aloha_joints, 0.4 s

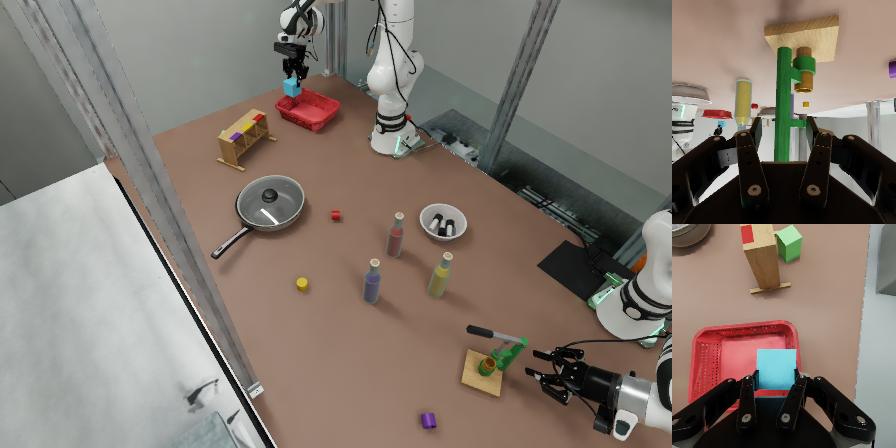R joints -84 7 6 -133 24 136 -109, 161 -1008 138, 28 9 -96, 23 -97 -2, 54. L joints -12 4 30 -152 -75 112 -29, 410 443 145, 22 -86 -46, 96 27 -3, 51. Camera 1019 443 1100, -39 -52 -76, -80 61 0
[-0.213, 0.064, 0.528, -2.646, -1.306, 1.946, -0.510, 0.57, -1.465, 0.120, 0.102, -2.323, 0.418, 2.365, -1.900, 0.61]

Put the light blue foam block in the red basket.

[-0.213, 0.064, 0.528, -2.646, -1.306, 1.946, -0.510, 0.57, -1.481, 0.152, 0.101, -2.460, 0.529, 2.541, -2.051, 0.15]
